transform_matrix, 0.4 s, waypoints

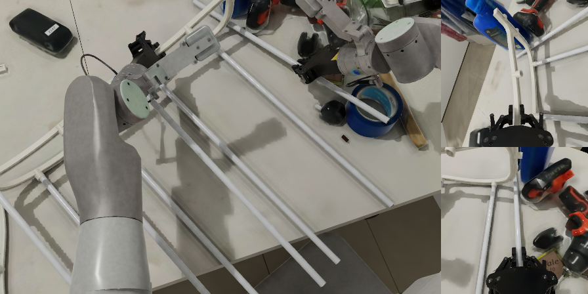R 466 -249 47, 62 9 -78, 14 -99 0, 11. L 641 -27 107, 54 -61 -58, -76 -6 -65, 14. Camera 191 195 800, 30 -25 -92, -64 -76 0
right matrix: 0.772 0.139 0.620 0.466 0.110 -0.990 0.085 -0.249 0.626 0.002 -0.780 0.047; gripper: 0.011
left matrix: -0.358 -0.762 0.540 0.641 -0.794 -0.056 -0.606 -0.027 0.492 -0.646 -0.584 0.107; gripper: 0.014

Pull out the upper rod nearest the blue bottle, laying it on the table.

right matrix: 0.757 0.135 0.639 0.536 0.104 -0.991 0.085 -0.240 0.645 0.002 -0.764 0.044; gripper: 0.000
left matrix: -0.359 -0.760 0.541 0.641 -0.794 -0.057 -0.606 -0.027 0.491 -0.647 -0.583 0.107; gripper: 0.000
